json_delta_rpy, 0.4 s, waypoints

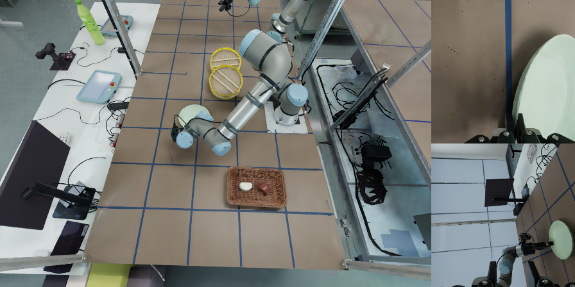R 436 -97 422, 53 82 -21, -11 -18 -98, 35. L 582 500 28, 0 -67 -74, 0 -74 67, 6. Camera 447 1126 1014, 0 -48 -88, -100 -3 2

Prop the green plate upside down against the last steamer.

{"right": {"position": {"x": -0.1, "y": 0.1, "z": -0.2}}, "left": {"position": {"x": -41.6, "y": -35.2, "z": 127.1}, "rotation": {"roll": 23.2, "pitch": 0.2, "yaw": 0.0}, "grip": 0.00}}
